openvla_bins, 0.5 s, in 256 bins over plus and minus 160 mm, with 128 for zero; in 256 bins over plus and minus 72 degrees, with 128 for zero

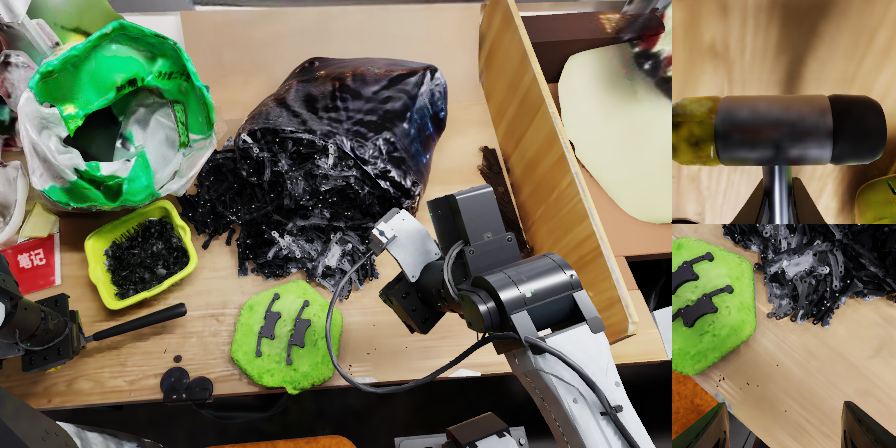R 87 82 584, -35 11 93, 71 -62 34, 55. L -422 194 700, 0 45 89, -33 -84 43, 11. Camera 774, -2 -48 -88

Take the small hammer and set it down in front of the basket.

129 127 127 128 128 129 143 123 137 156 128 128 128 0
